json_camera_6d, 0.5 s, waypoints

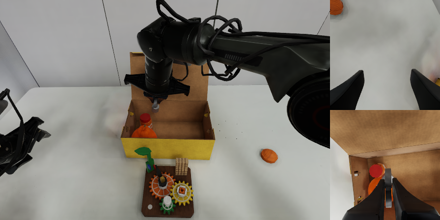R -24 -35 511, -7 40 91, 98 19 -1, 10. L -347 94 472, -5 11 99, 59 -80 12, 68. Camera 491, -2 -73 -68
{"right": {"position": [-0.024, -0.035, 0.511], "rotation": [0.175, -0.896, 0.407, 0.982, 0.188, -0.009], "gripper": 0.010}, "left": {"position": [-0.347, 0.094, 0.472], "rotation": [-0.805, -0.593, 0.024, 0.591, -0.798, 0.115], "gripper": 0.068}}

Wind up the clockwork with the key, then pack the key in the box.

{"right": {"position": [-0.025, -0.043, 0.509], "rotation": [0.177, -0.903, 0.390, 0.981, 0.193, 0.002], "gripper": 0.000}, "left": {"position": [-0.410, 0.098, 0.489], "rotation": [-0.976, 0.139, -0.167, -0.187, -0.928, 0.323], "gripper": 0.067}}
